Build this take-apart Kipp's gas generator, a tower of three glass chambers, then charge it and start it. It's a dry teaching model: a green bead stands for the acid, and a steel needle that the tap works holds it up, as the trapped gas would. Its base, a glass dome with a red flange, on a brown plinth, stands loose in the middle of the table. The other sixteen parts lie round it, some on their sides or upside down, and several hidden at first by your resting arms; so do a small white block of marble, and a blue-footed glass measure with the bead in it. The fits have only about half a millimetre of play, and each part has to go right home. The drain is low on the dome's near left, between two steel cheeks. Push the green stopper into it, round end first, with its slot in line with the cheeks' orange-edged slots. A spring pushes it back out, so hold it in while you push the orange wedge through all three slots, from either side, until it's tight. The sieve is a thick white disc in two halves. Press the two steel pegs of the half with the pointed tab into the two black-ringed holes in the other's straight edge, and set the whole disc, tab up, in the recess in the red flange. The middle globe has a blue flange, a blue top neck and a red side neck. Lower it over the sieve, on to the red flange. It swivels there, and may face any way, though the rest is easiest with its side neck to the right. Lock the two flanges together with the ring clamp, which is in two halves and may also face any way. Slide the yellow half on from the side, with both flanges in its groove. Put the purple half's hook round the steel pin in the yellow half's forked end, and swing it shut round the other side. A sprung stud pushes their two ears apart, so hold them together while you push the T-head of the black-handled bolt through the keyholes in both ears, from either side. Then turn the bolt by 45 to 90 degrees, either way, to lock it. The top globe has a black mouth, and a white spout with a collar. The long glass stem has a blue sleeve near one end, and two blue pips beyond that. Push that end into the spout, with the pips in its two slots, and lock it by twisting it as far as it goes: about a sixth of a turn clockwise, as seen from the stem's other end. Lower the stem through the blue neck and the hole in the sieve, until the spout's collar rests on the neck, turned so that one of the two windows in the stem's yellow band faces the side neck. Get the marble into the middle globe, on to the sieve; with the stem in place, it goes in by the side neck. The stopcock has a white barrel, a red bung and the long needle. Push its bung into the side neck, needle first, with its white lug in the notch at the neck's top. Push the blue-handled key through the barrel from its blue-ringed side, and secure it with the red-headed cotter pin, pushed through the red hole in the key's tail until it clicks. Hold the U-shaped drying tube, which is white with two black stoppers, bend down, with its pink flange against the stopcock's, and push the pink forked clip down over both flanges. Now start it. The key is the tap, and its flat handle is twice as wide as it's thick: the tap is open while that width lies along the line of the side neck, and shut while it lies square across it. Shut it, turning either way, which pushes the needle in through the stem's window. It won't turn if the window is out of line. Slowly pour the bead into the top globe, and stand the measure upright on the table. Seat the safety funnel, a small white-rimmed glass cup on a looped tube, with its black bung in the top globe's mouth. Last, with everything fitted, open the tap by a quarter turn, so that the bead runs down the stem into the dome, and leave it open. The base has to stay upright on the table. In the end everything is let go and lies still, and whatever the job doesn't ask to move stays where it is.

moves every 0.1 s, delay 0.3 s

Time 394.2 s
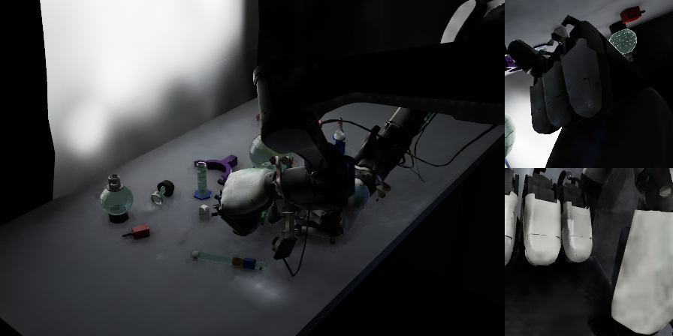C530 R518676512432571518519493598017 L502674506512550586401502512029

L501501501500500500468
L501501500500500500482
L501501500500500500483
L501501500500500500483
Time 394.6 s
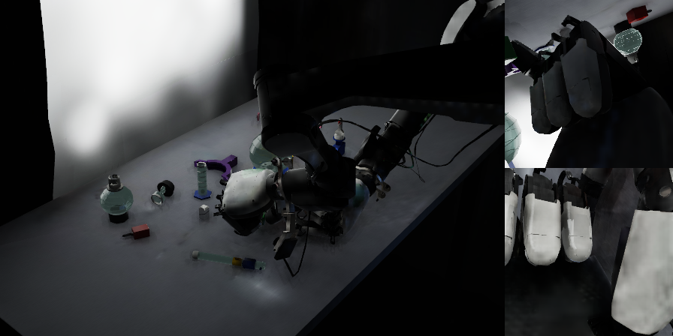C530 R518676512432571518519493598017 L502675507512550586401501513020

L501500500500500500483
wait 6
R497499501500499500490
R494498502500498501490
R494498505500496501490
R494498507501495501490
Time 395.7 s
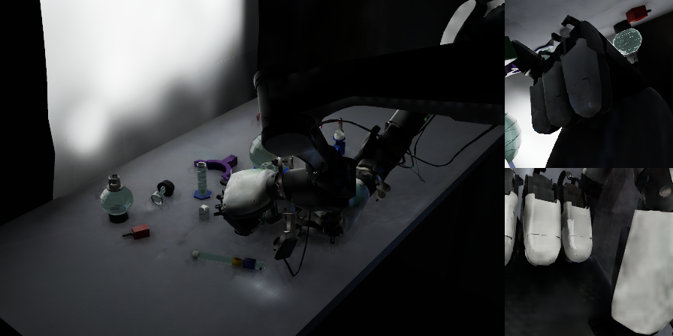C530 R518676512432571518518493598017 L502675507512550586401501513020

R495498506501495501490
R495498504501496502490
R496499502501500501490
R496500501501504501490
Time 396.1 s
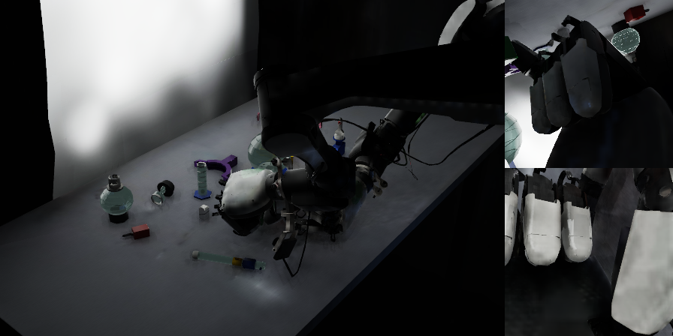C530 R517676512431572512511494599017 L502675507511550586401501512020

R496500501501506500490
R496500501500506500490
R495498504500502500490 L502501501
R495498508500499500490 L502500501
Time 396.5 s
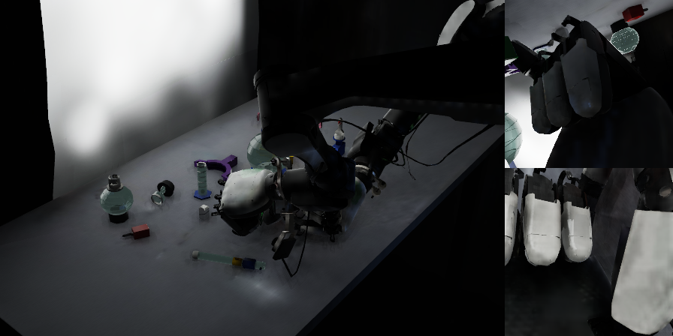C530 R516676512431571514513494599017 L501675507510551586401500512020

R494497508 L502501501
R495498508 L502501501
R495498507 L502500501
R495498506
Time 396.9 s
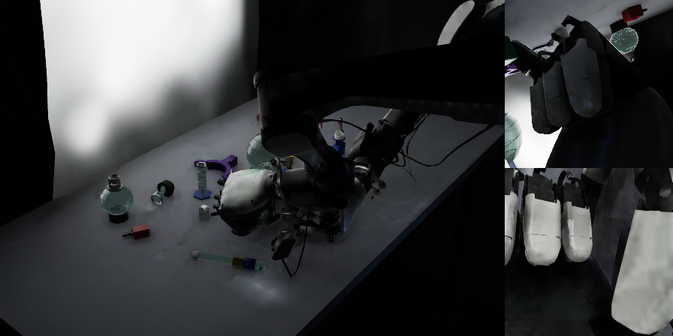C530 R516676512431571512512494599017 L501675507510551586401500512020

R495498506
R495498506
R495498506
R496498505 L502501500
R496498503 L502501501
R497498503 L502501501
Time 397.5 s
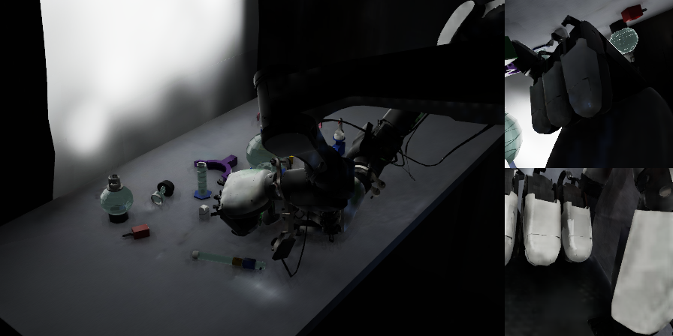C530 R516676512431571512512495599017 L501675507510551586401500512020

R497498503 L502500501
R497498503 L502501501
R497498503 L502500501
R497498503 L502500501
R497498503 L502501500
R497498503 L502501500
R497498503 L502500501
R497498503 L502500501
R497498503
R496498503501498501490
R495498502501496501490
R495499501501499500490
R496500501501503500490 L502500501
R496500501501506501490 L502500501
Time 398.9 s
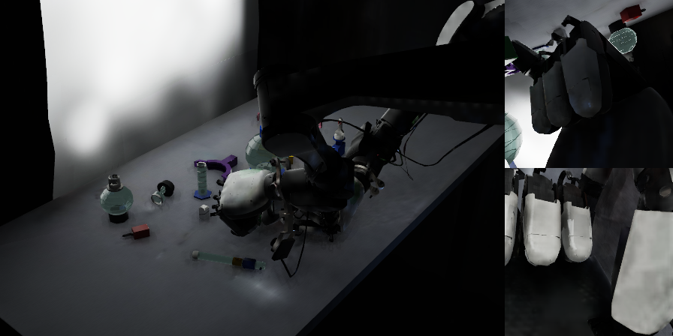C530 R515676512431571510509495599017 L500675507509551586401500511020

R496500501501507500490 L503501501
R496499503500503500490 L504501501
R495498506500499500490 L504501502
R495498507 L504501502
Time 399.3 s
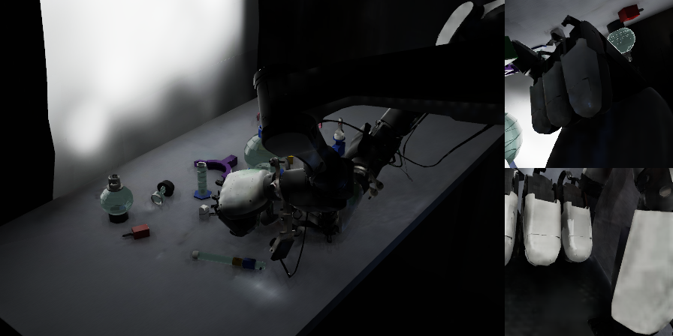C530 R515676511431571514513494599017 L500675506509551586401499511020

R495498507 L504501502
R495498506 L505501502
R495498506 L504501502
R495498506 L504501502
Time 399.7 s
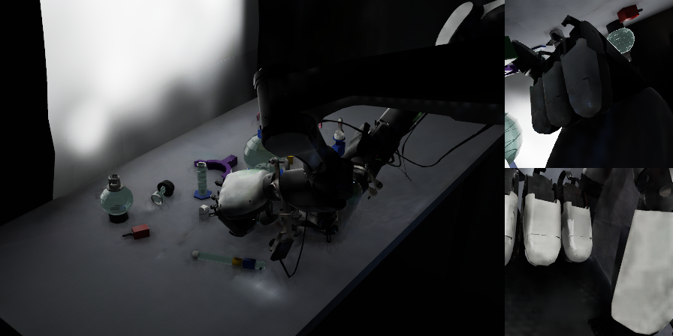C530 R515676511431571511511495599017 L500675506509551586401499511020

R495498506 L505501502
R496498506 L505501502
R496498506 L504501502
R495498506 L504501502
R495498506 L505501502
R496498506 L505501502
R496498506 L505501502
R495498506 L505501502
R495498506 L505501502
R499499506 L504501502
R502500505 L504501502
R504500504 L505501502
R506500504 L505501502
R505500504501500500523 L504501501
R503500504501500500523 L502501501
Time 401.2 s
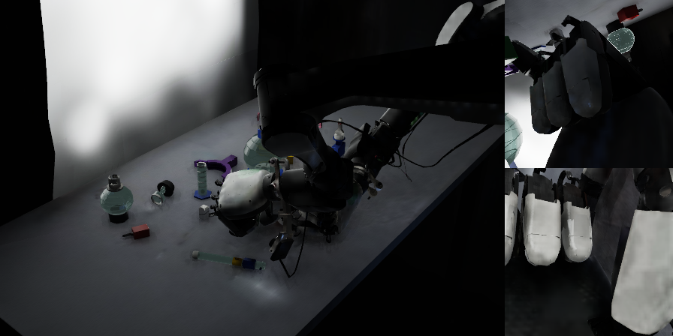C530 R515676511431571512512495599017 L500675506509551586401499511020

R502500503501500500519
R506503500500499499511
R508506497500499498508 L497500499
R508506496500499498506 L497500499
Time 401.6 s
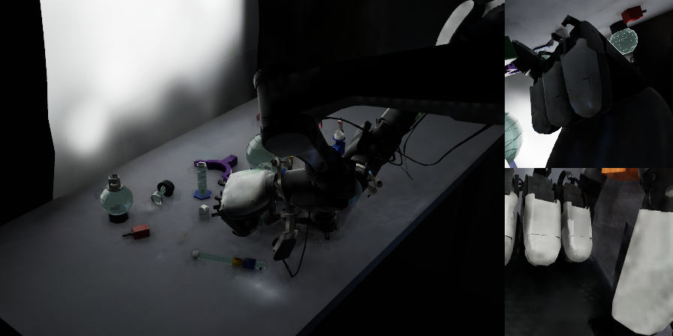C530 R514674513430570514514494599027 L502675507510550586401500512020

R507505497500499499505 L498500499
R504504498500499499505 L498500499
R504503498500499499505 L498500499
R502501498 L498500499
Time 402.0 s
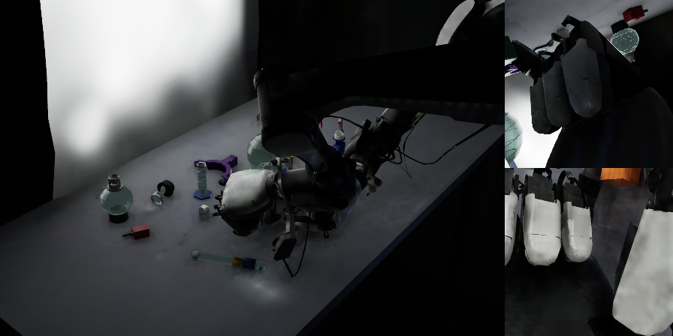C530 R514675514430570515514493599030 L502675507511550586401500512020

L498500499
R507493497 L498500500500500500523
R513486496 L498500500500500500523
R519480495 L498500499500500500518
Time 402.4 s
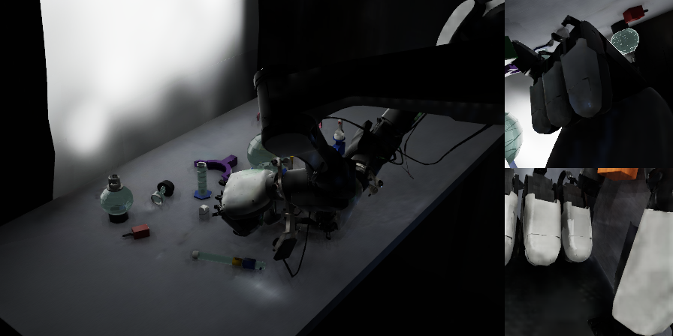C530 R515675514430570515514493599030 L502675507511550586401500512020

R521477496 L494498498500498501511
R515483498 L493497497500497502508
R506492501 L492490492500498502506
R500498503 L492484489500498502505
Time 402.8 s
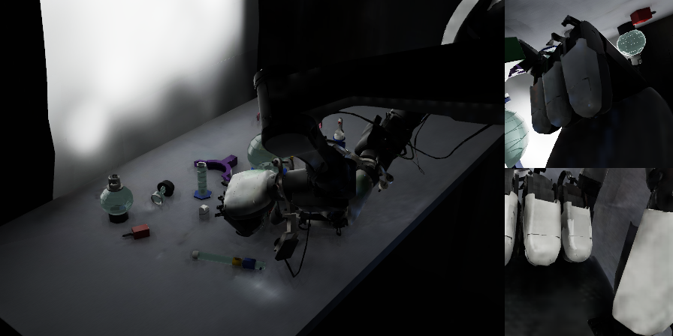C530 R521670511430570514513493599031 L503676508514550585401503514031

R499500502 L493484489500499501505
L492485490
L491487490
L491488491500498502500
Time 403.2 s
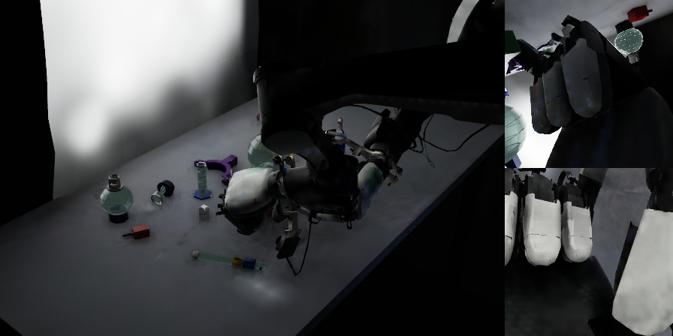C530 R523668511430571514513493599031 L504673506514550586401503514033

L491489492499498502500
L492489493
L492489493
L492490493
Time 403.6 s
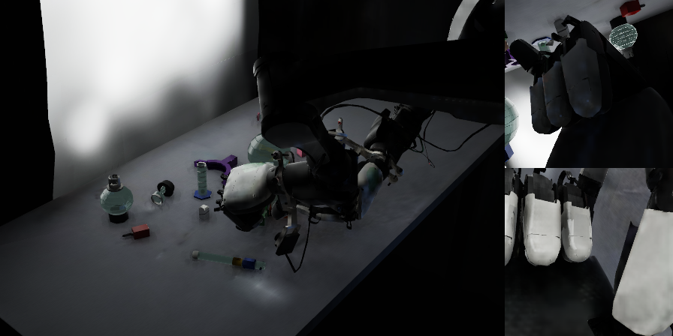C530 R523668511431571514513493599031 L503670504514550585401504514033

L492492494
L493494495
L493496496
L493497497
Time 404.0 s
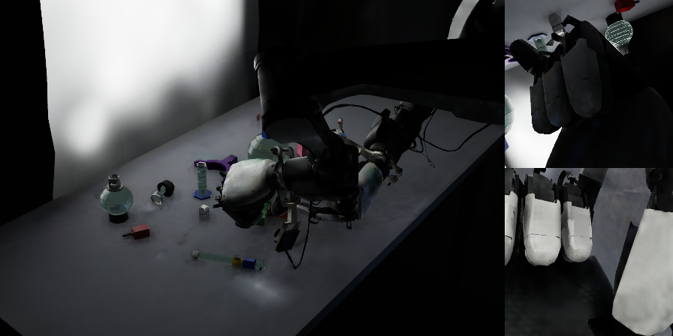C530 R523668511431571514513493599031 L503667502514550585401503514034

L493498497
L493498497
L493498498
L494498498
L497499499
L498499499
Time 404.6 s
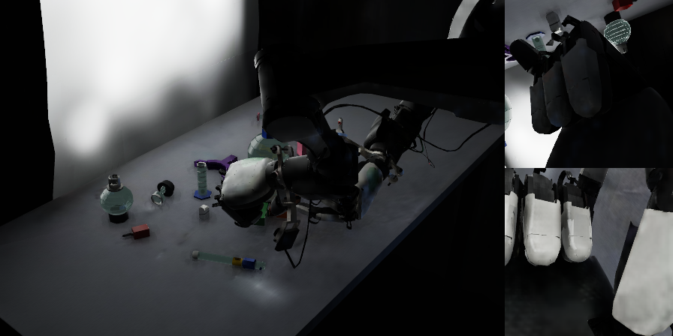C530 R523668511431571514513493599031 L503667502514550585401503514034

hold
hold
hold
R503497497501497501500
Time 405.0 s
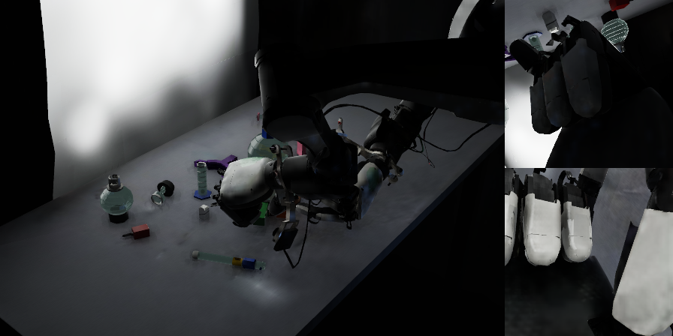C530 R523668511431571514513493599031 L502666501513550585401503513034

R506495492502494503500
R507490488504489507500
R509486483506486509500
R510485481506485510500
R509484482506484510500
R509486482506484510500
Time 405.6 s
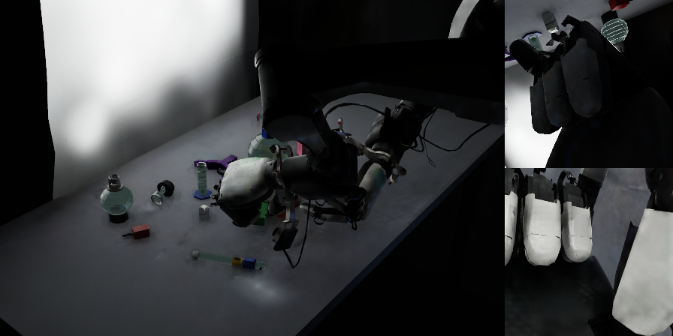C530 R525665508424564510502487599031 L502666501513550585401503513034

R509486483506485510500
R510487483506485510500
R511487482505485510500
R511489482505485510500
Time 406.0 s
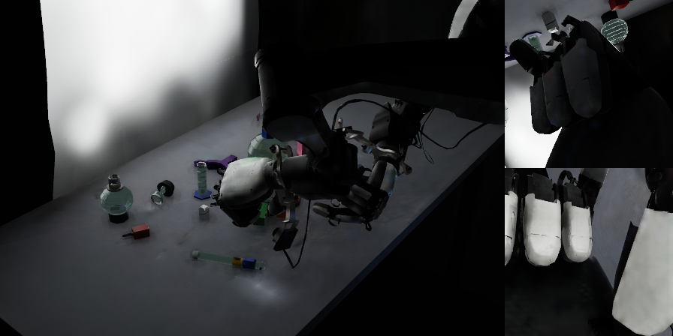C530 R529660501415553498483477596031 L502666501513550585401503513034

R512490481505484510500
R511491483506484510500
R511492485506485510500
R511493487506485510500
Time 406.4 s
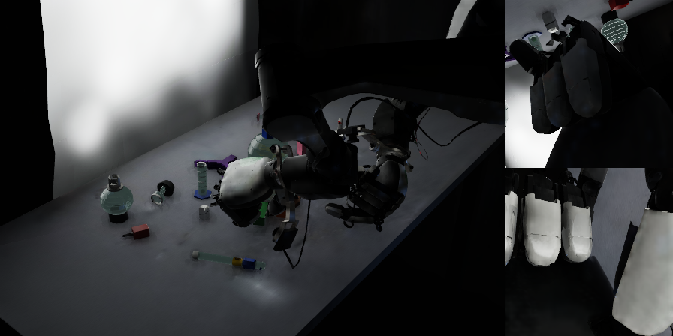C530 R533656494410541483468466588031 L502666501513550585401503513034

R512494487506485510500
R513496488506485510500
R513497489506485509500
R513499491506485509500
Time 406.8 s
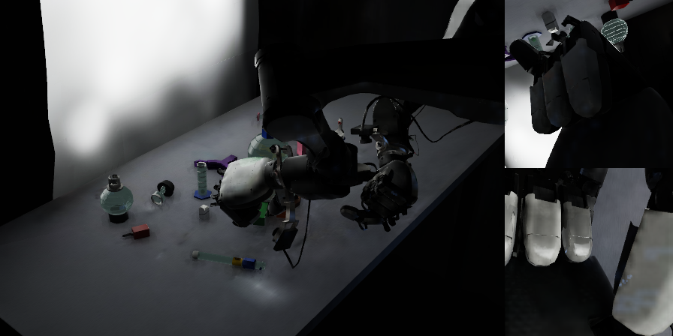C530 R538653489410530468456453577031 L502666501513550585401503513034

R512499492507485509500
R512501494507485509500
R513500495507485509500
R512503497508485508500
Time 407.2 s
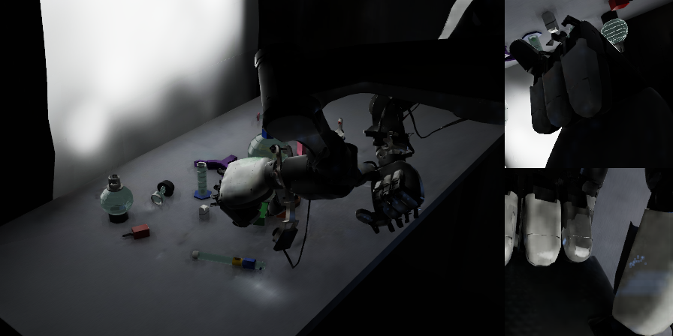C530 R543653485415523452449440562031 L502666501513550585401503513034

R512503498508485508500
R510504500507486508500
R509504501506488507500
R506504501506490505500
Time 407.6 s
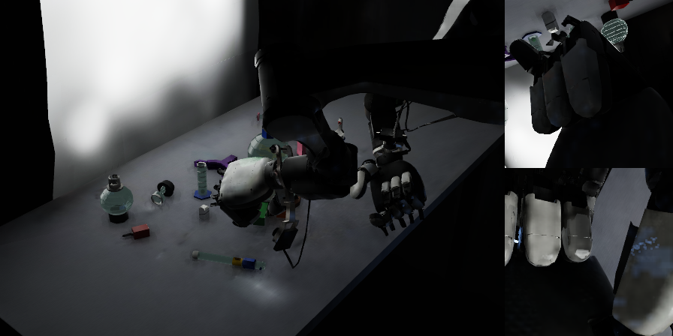C530 R549654484424519437446428544031 L502666501513550585401503513034

R505503501505492504500
R505503502505492504500
R506504503505492504500
R505504503504493504500
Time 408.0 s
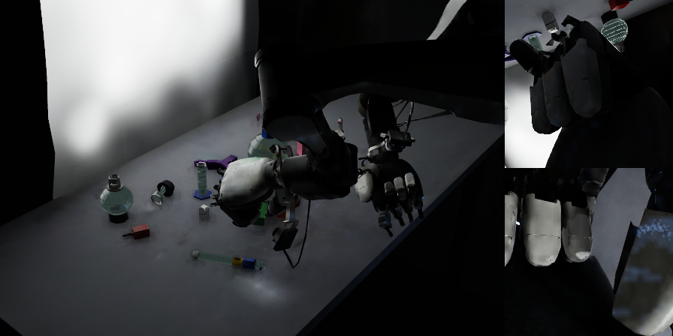C530 R551655484433518428447421530031 L502666501513550585401503513034

R502502501502496502500
hold
hold
hold
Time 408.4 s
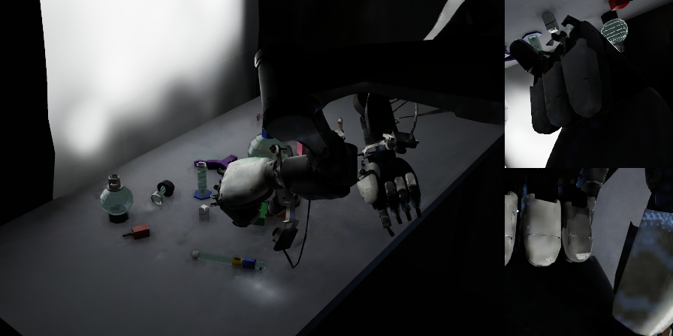C530 R553657485438519424448417521031 L502666501513550585401503513034

hold
R503504504504494503500
R506507508508488506500
R506509511510486507500
R505508512510486507500
R504508514511486506500
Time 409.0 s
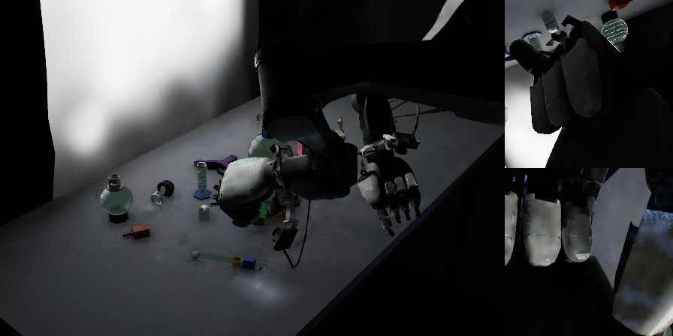C530 R555658487444521420450414512031 L502666501513550585401503513034

R503509516511487506500
R501509518511487506500
R500508519512487506500
R497507522513487506500
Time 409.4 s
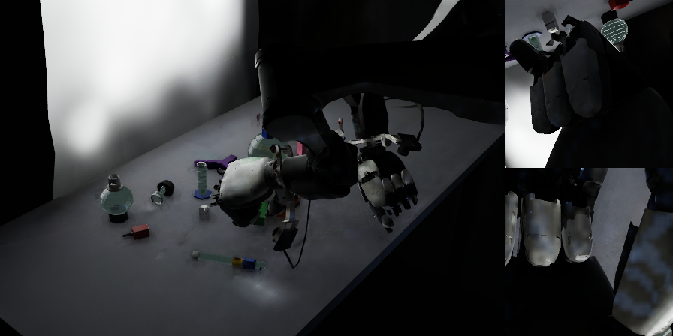C530 R557662493458529414458410490031 L502666501513550585401503513034

R496507523513487506500
R495506525513488505500
R494505526513488505500
R492504528514489505500
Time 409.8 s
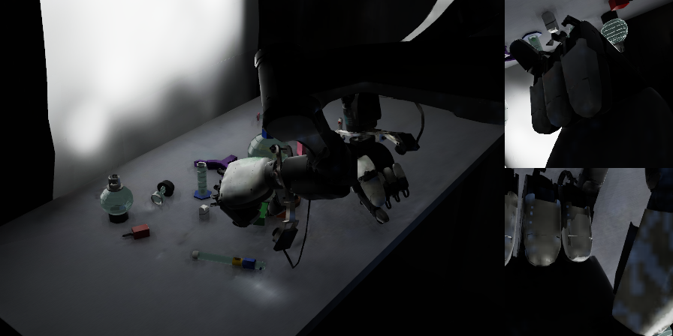C530 R557665501471541414470410467031 L502666501513550585401503513034

R491503529514490505500
R490501530515490504500
R489500532515490504500
R487498533516491504500
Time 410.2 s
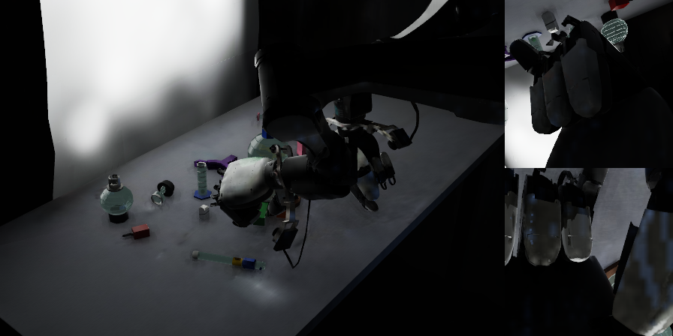C530 R555668513482556419483417447031 L502666501513550585401503513034

R486497534516492504500
R491497520510495502500
R491496520509496502500
R490495526512494503500
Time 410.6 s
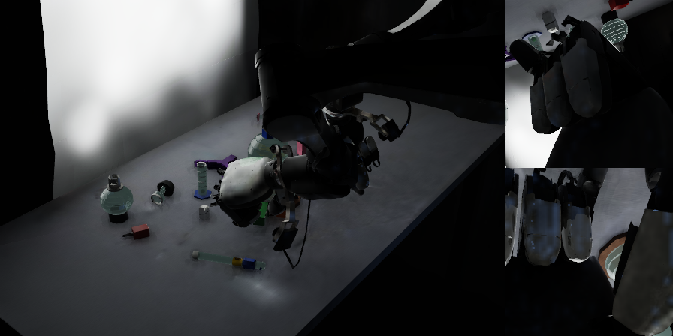C530 R550667526489572431495431428031 L502666501513550585401503513034

R490496523510496503500
R490495523511496502500
R489493528513495502500
R490494523511496503500
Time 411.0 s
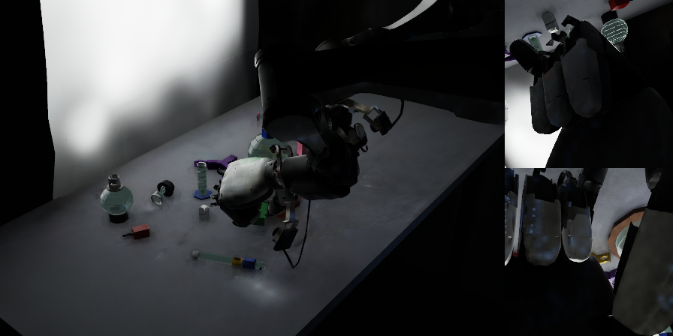C530 R546666535490580441503441419031 L502666501513550585401503513034

R490494523510497503500
R491494525511497503500
R491494526511497503500
R495496514506499501500
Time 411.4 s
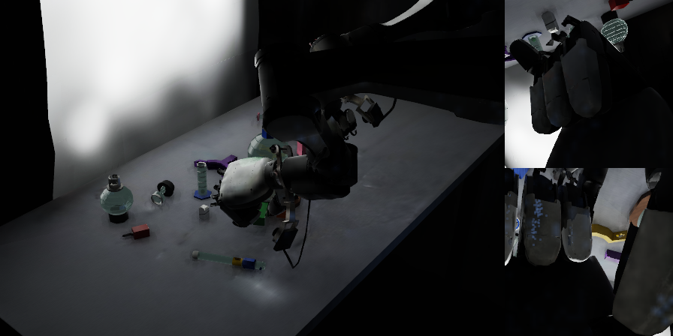C530 R543664545491588454509454411031 L502666501513550585401503513034

R497498512505499501500
R497499513505499501500
R497499514505499502500
R498499511504499501500
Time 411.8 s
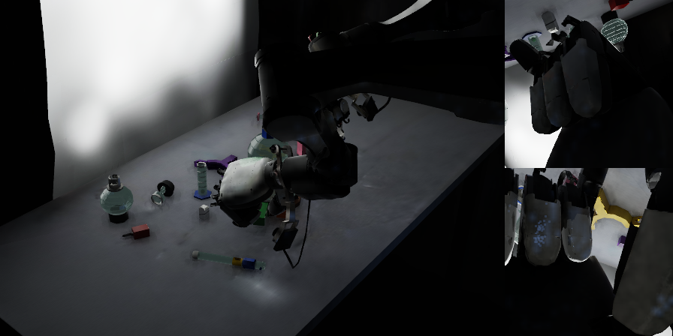C530 R540662552489592464512465407031 L502666501513550585401503513034

R499499509504499501500
R499500508503499501500
R499500508503499501500
R499500508
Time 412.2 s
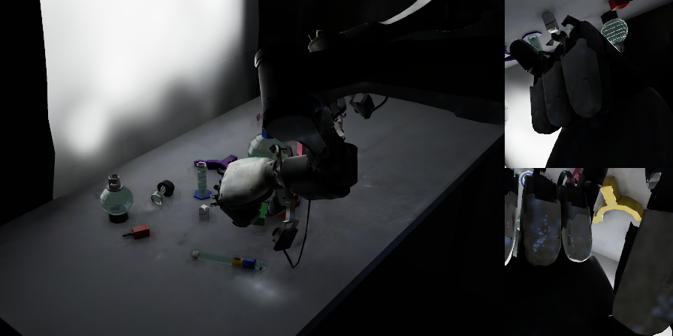C530 R539661556488594469515471405031 L502666501513550585401503513034

R499501508503499500500
R500501505
R501501502
R502501500
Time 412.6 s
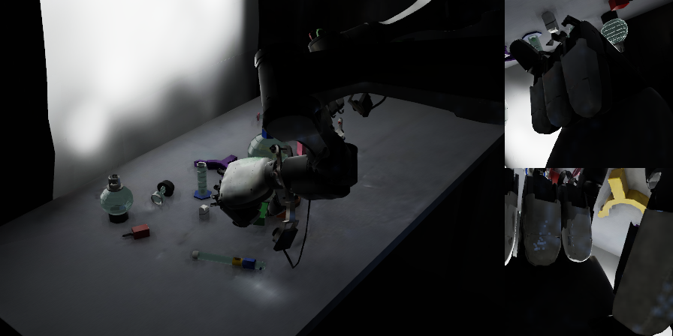C530 R538660559487595473516475405031 L502666501513550585401503513034

R502502500
R501502500
hold
hold
hold
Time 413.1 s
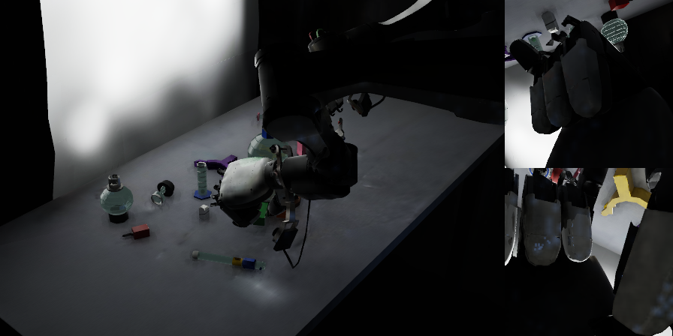C530 R538661560487596474516476404031 L502666501513550585401503513034

R492504500498501502500
R484508500496502504500
R474509507498505506500
R467509511501507507500
R471508511502506505500
R476513511503504503500
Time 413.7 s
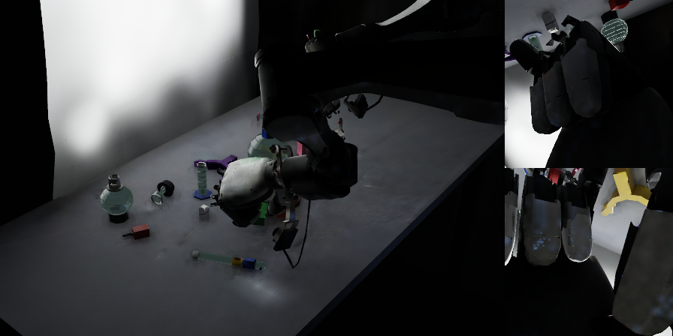C530 R533663561482594472514474404031 L502666501513550585401503513034

R479517511504503501500
R483518510503502500500
R487517505502501500500
R491515503
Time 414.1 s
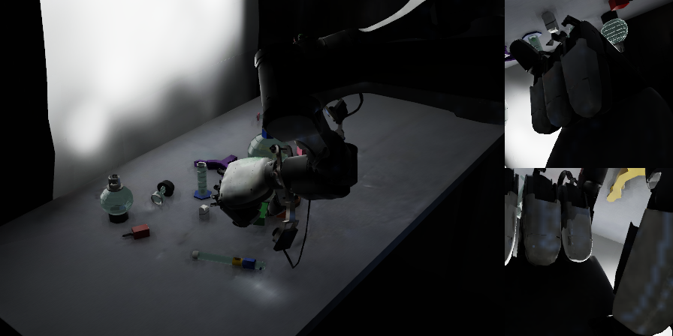C530 R524667567475594477508479403031 L502666501513550585401503513034

R493514502501499500500
R495511502
R496507501
R497506500
